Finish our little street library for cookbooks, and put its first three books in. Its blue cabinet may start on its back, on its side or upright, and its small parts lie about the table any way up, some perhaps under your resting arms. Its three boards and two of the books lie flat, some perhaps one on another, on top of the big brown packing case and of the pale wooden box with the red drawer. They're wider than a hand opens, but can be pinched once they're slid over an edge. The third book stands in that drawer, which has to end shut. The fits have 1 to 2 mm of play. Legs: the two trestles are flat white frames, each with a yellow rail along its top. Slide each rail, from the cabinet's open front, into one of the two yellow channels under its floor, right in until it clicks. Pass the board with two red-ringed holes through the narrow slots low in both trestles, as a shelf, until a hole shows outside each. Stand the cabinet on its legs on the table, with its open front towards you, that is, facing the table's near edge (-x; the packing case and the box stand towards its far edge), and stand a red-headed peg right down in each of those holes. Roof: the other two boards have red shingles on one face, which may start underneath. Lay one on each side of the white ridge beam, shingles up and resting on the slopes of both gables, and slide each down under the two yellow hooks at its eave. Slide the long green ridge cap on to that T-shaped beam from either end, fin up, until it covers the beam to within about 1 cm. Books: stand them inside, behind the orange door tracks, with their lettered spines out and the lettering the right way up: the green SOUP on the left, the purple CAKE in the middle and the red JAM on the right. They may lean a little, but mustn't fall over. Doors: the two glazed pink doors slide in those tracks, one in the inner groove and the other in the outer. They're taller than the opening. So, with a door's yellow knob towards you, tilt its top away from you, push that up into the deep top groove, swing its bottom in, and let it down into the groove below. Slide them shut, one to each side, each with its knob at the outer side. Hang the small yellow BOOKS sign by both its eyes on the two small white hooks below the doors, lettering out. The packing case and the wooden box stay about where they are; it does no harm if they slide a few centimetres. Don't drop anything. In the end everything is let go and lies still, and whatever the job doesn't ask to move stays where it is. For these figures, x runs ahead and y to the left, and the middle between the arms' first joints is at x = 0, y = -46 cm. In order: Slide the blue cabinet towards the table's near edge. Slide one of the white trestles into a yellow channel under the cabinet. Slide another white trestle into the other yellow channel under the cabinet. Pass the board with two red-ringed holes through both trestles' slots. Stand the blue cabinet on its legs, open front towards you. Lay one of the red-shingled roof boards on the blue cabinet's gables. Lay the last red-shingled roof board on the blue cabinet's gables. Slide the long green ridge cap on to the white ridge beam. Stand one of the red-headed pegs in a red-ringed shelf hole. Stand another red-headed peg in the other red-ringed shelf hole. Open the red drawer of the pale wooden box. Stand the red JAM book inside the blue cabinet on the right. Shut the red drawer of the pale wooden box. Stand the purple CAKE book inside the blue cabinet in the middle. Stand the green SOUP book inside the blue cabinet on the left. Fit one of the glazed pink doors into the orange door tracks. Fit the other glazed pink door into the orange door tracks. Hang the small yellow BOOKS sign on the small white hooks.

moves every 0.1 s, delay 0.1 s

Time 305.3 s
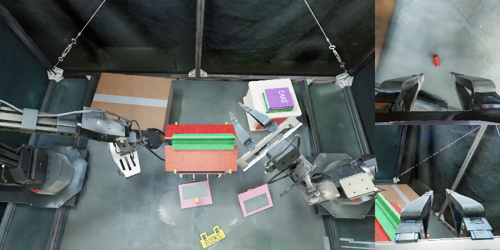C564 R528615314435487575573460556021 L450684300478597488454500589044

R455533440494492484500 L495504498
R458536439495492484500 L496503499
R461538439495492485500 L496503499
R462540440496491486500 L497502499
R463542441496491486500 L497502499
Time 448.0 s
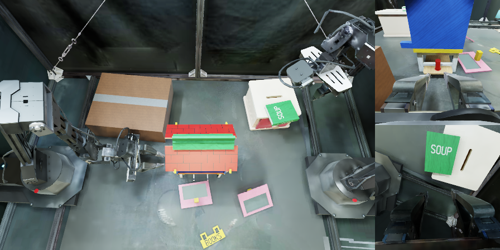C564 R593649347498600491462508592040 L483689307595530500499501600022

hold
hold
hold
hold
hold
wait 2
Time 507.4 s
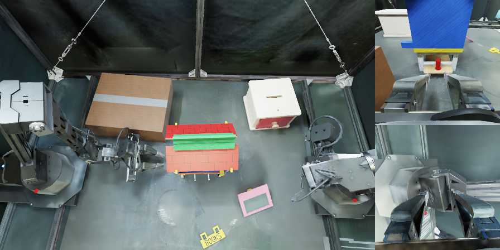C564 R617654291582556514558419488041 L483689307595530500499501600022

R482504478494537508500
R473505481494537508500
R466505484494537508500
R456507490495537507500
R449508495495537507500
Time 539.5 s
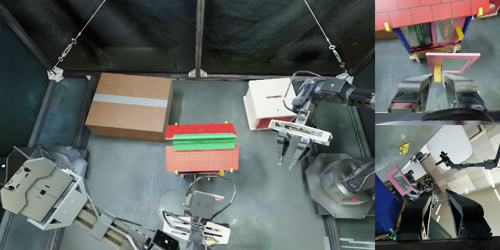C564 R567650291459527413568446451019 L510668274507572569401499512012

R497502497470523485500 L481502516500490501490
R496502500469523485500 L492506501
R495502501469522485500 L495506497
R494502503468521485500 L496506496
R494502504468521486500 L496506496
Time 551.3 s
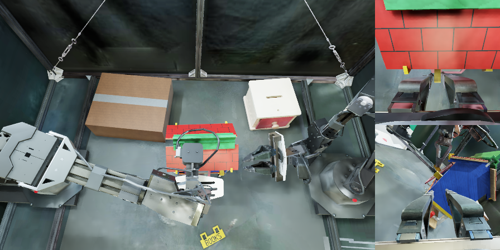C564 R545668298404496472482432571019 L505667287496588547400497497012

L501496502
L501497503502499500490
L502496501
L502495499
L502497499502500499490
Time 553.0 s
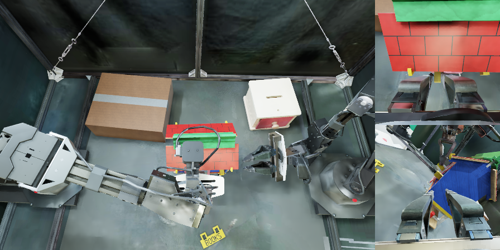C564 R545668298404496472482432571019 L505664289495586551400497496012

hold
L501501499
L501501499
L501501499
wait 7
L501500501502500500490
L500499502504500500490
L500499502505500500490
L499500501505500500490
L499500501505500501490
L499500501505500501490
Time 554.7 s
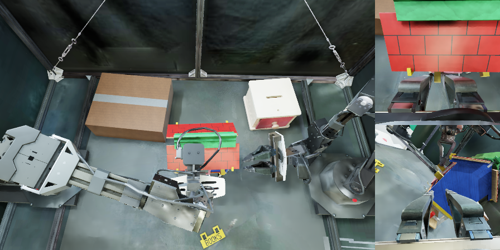C564 R545668298404496472482432571019 L506664290495583556400497495012

L499500501506500501490
L499500501506500500490
L499500501506500500490
L499500501506500500490
L498502501504500501490
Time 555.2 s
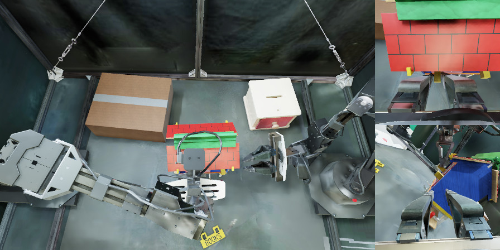C564 R545668298404496472482432571019 L506665290495577563400498495012

L498504501
L498505500
L498507500
L497506501
L497505501
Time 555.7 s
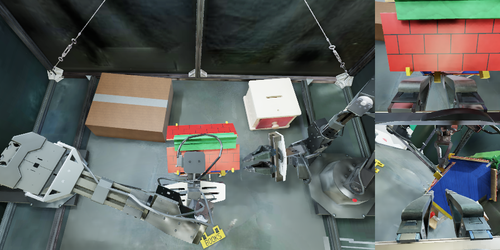C564 R545668298404496472482432571019 L506666290496576564400499496012

L496505501
L496505501
L497504500
L496504501
L496505501
L496504501
L496504501
L496503501
L497503501
L498502500
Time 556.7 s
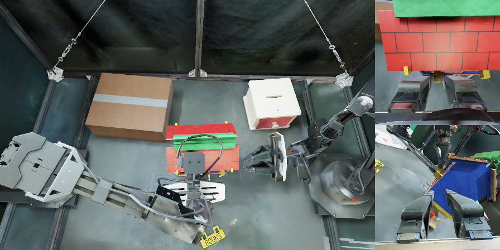C564 R545668298404496472482432571019 L506666290496576565400498496012

L498502501
L498501501
L499502500
L499501500
hold
L499501500500500500514
L499501500500500500512
L499501500500500500509
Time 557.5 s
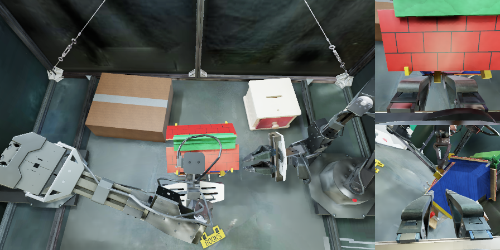C564 R545668298404496472482432571019 L505667290495576565400497496022

hold
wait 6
L496499499
L492499499
L490497499
L489497498
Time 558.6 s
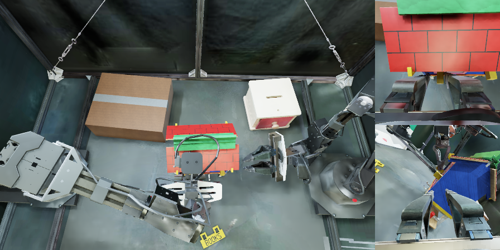C564 R545668298404496472482432571019 L504668291494576565400497495022

L492497497
L493498497
L493498497
L493498496
L494498497
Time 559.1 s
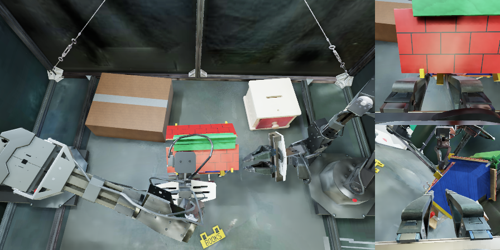C564 R545668298404496472482432571019 L500667291494576565400497495022

L494498497
L496498496
L498498497
L501499497
L504498497
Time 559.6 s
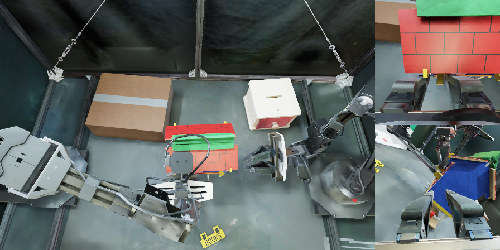C564 R545668298404496472482432571019 L499667291495576565400497495022

L503499497
L502499497
L502499498
L502500498
L502500498
L502500498
L502500497
hold
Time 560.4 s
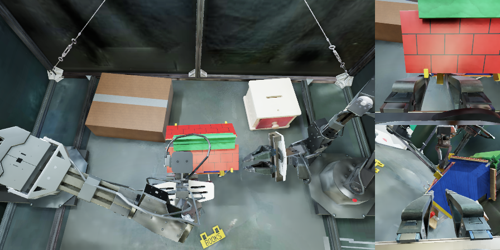C564 R545668298404496472482432571019 L499667291495576565400498495022

hold
hold
hold
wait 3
R505505487501495499500 L500489491
R510510473502491497500 L501479482
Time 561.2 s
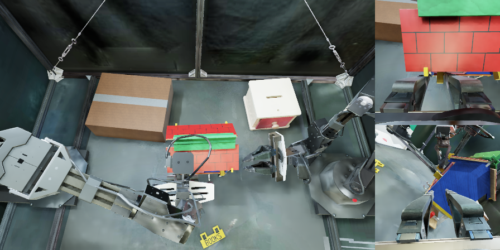C564 R545668298404496472482432571019 L500666290495576565400497495022

R519514453504484496500 L497476472499504501500
R526515440505478495500 L491478468499508503500
R535512432507473498506 L481479463497515505500
R541508429508470500506 L473477459495520505500
R548502429509466505507 L462474457494526506500
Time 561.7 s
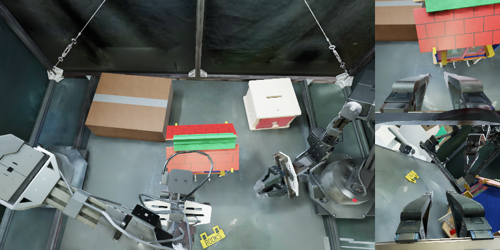C564 R556673272419503442459426554024 L494657275501578563401491512022

R534501454506477504500 L472483473497518504500
R518500479502489501500 L485491489499508502500
R505501495 L496499502
R502501498 L498499505
R502500498 L498499505
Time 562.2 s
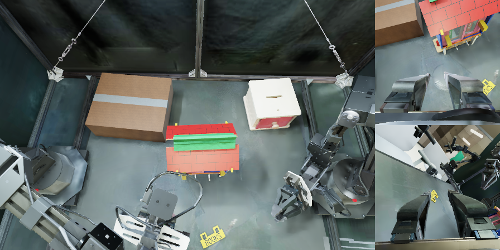C564 R564673261432504427452422540028 L487653267508579560405487528022

R502500498 L498499505
R502500499 L498499505
R502500499 L499499505
R502500499 L499499505
L499499504
L499499504
L500499504
L500499504
L500499504
L500499504
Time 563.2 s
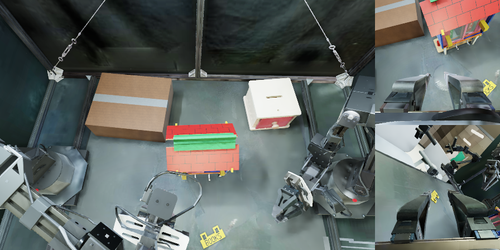C564 R564673261432504427452422541028 L487653267507579561405487528022

L500499504
L500499504
L500499502
hold
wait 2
R497495498505497508530 L496491502498506502500
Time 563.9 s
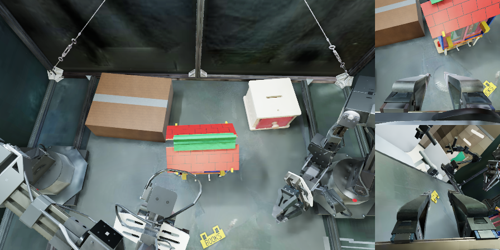C564 R564673261432504426452422541028 L487653268507579561405487528022

R495489498510493516530 L492483503497512504500
R492482496516489525517 L486473504496520506500
R490480495519487529500 L482468505495525508500
R490478493520486531500 L477467505496530509500
R491477493519485531500 L474468506496533508500
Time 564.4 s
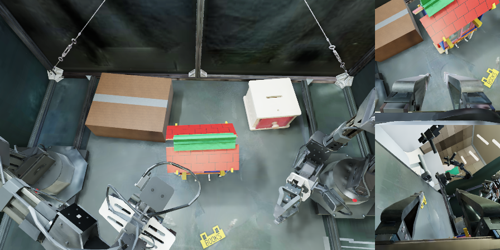C564 R562666259443501418475405517057 L481641270516584552420480557022

R492475492519485531500 L473474506497535507500
R493474492519485532500 L473478506498536507500
R494474492519485533500 L473486506500536506500
R495474492518485533500 L473490506501536505500
R496473492518484533500 L473497506502537504500
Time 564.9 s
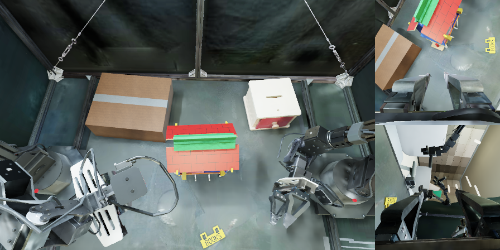C564 R561656256462504408520403488057 L468630276532587538464474590022

R497473491517483533500 L474501505503537503500
R498472491517483533500 L475508505504537502500
R499473491516482532500 L476513504505536501500
R500473491516482532500 L477520503506536500500
R500473491516481533500 L479524502507536499500
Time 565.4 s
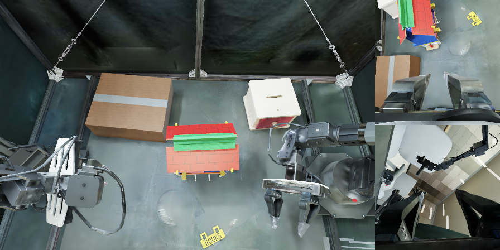C564 R562647252483516403564427476057 L456631281547586521518468593022

R501474492515480533500 L480531501508536498500
R501476492515479532500 L480536499509536497500
R500478494515478531500 L488526497506523498500
R499479495515478531500 L496515495503511500500
R497482496514477531500 L501508494501504502500
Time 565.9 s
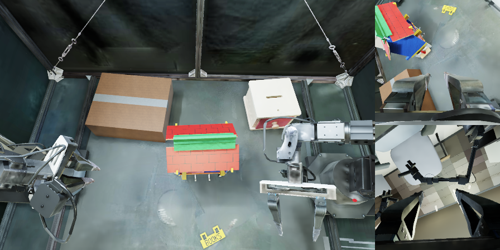C564 R564640250501534406591461487057 L448640283558581507550457575022

R496484497514476531500 L503506493
R494488498514474529500 L503505494
R491491499514474528500 L503505495
R486496500514473527500 L503505495
R482501500514472526500 L503505494
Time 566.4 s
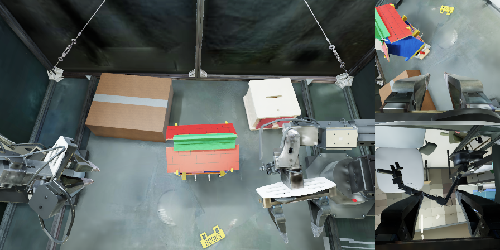C564 R564638250518560422597501523057 L448641283558581506552457574022

R477507500513471525500 L503505495
R474511500513470525500 L503505495
R470518500513470524500 L503505495
R466522499513469523500 L503505495
R462527498512469522500 L503505495
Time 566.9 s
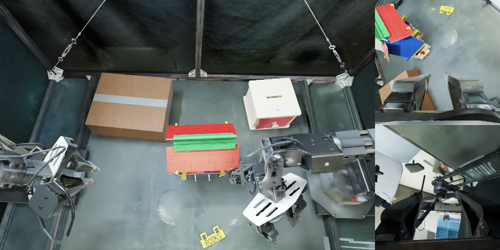C564 R556647252527581448574518565057 L448641283557582506552457574022

R461530496511468522500 L502504496
R460532494510467521500 L501503497
R459533493509466521500 L501502497
R460534492508466520500 L501502497
R459534491508466520500 L501502497
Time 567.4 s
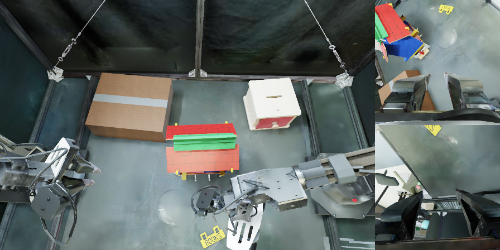C564 R542665253525594476528517594057 L448641283557582507553457574022

R460532489507466520500 L501502497
R461530487506465520500 L501502497
R462524485505467519500 L501502497
R462518484504470518500 L501502497
R465510484503475516500 L501502497
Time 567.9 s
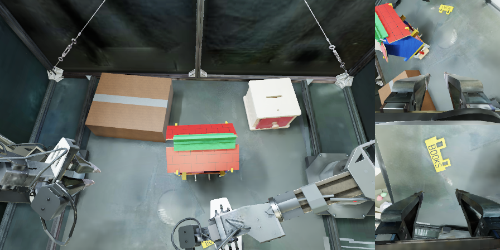C564 R530682252511599496477506597057 L448642282557582507553457573022

R468506484501479515500 L501501498
R476500486500485511500
R483497488499489508500
R489495490499493505500
R493495492499496504500
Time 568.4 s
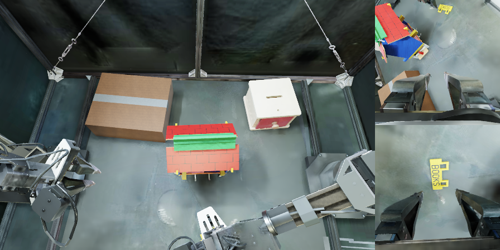C564 R525687250503600501458500591057 L448642282556582506553458573022

R493493492498497504500
R494492492498497503500
R494492492498497503500
R493492491498498503500
R493492491498498504500
R493491491498498504500
R493491491498498504500
R493491491498498504500
R493491491498498503500
R493491492498498503500
R493491492498498503500
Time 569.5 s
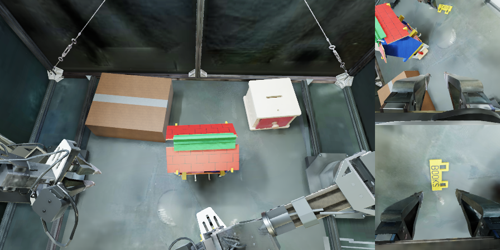C564 R525688250503600502458499591057 L448642282556583506554458573022

R492490491497498504500
R493491491497498504500
R492490491497498504500
R493490491498498504500
R493490491498498504500
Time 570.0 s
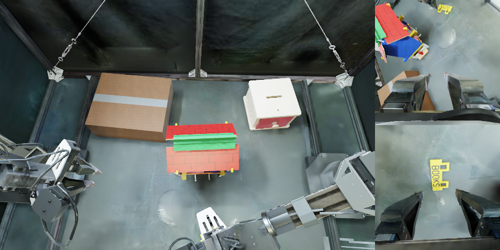C564 R525688250503600502458499591057 L448642282556582506554458573022

R493490492498498504500
R493490492498498504500
R493490492498498504500
R493490491498498504500
R493490491498498504500
R493491491497498503500
R493490491497498504500
R493490491498498504500
R493490492498498504500
R493490492498498504500
R493493491497497504500
R493496490497497505500
R493498489496497505500
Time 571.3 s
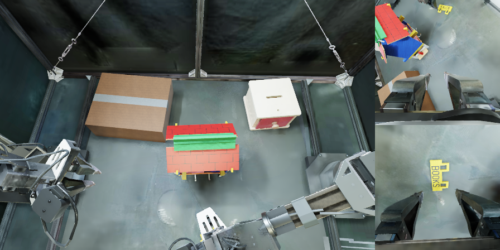C564 R525688250502600502457500590057 L448642282556582506554458573022

R493498489496497505500
R493496490497497504500
R493494491498497504500
R493493492498497504500
R494492491498497504500
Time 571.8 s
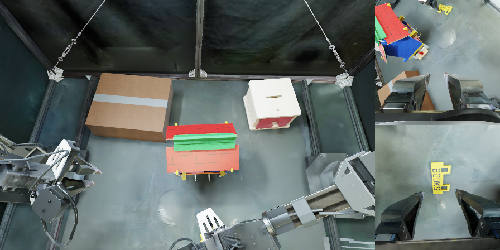C564 R524690250501600500457500590057 L448642282556582506554458573022

R494492491498497503500
R493491491498497503500
R493491491498498504500
R492491491497498504500
R493491491498497504500
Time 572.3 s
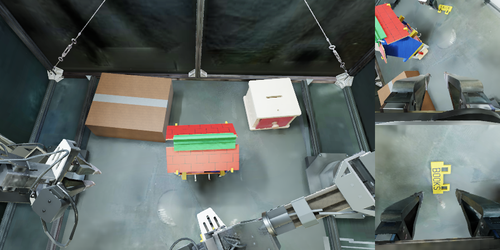C564 R525690250501600500457500590057 L448642282556582506554458573022

R493491491498498503500
R493491491498498503500
R493491491498498504500
R492490491497497504500
R492491491497497504500
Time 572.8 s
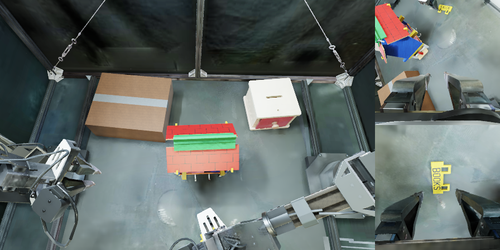C564 R525690250501600501457500590057 L448642282556582506554458573022

R493491491498498504500
R493490491498498504500
R493491491498498504500
R493490491498498504500
R493490491498498504500
R493490491498498503500
R494490491498498503500
R493490491497498504500
R492490490497498504500
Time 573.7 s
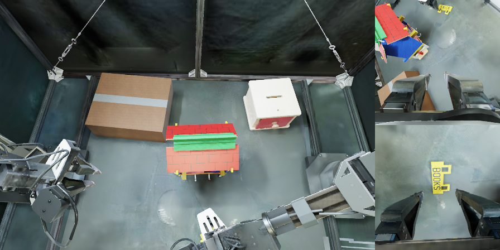C564 R525690250501600501456500590057 L448642282556582506554458573022

R492490491497498504500
R493490491498498504500
R492490491498498504500
R490488489498498504500
R486485487498498504500
R486485487497498504500
R488487488497498504500
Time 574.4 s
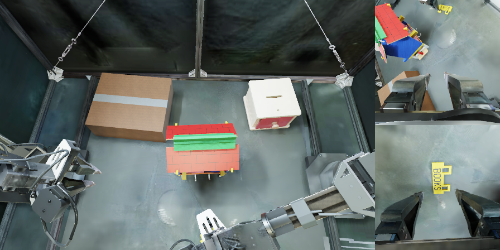C564 R524690249502600501456500590057 L448642282556582506554458573022

R490488489497498504500
R490488489498498504500
R489488489498498505500
R489488490497498505500
R490489489497498505500
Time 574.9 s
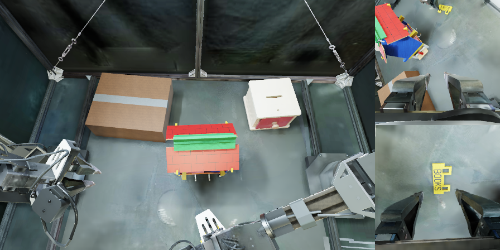C564 R524689249502600501456500590057 L448642282556582506554458573022

R490489490497498504500
R490489490497498504500
R490489490497498504500
R489488490498498505500
R489488490498498505500
R490488490497498505500
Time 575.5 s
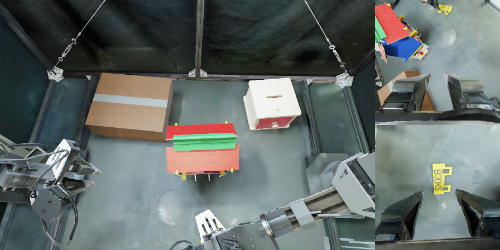C564 R524689249502600501456500590057 L448642282556582506554458573022

R490488489497498505500
R490489490497498504500
R490489491497498504500
R490488490497498504500
R490488490497499505500
R490488490498498505500
R490489491498498504500
R490488490498498504500
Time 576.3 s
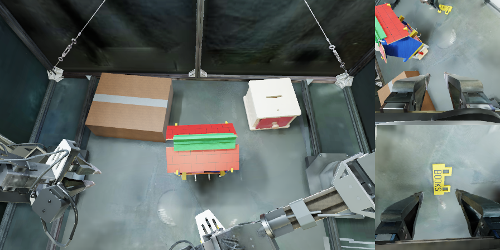C564 R524689249502600501456500590057 L448642282556582506554458573022

R490488491497498504500
R490488490497498505500
R490488490497498505500
R490488490497498505500
R490488490497498505500
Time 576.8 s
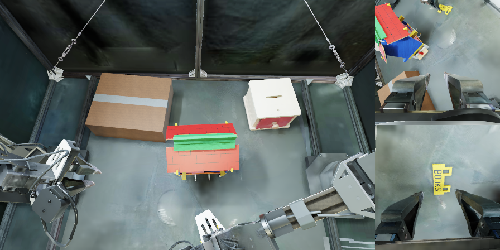C564 R524689248502600501456500590057 L448642282556582506554458573022

R490488490497498505500
R491488491498498504500
R491491491498499504500
R490494491498498504500
R489497490497498505500
R490498489497498505500
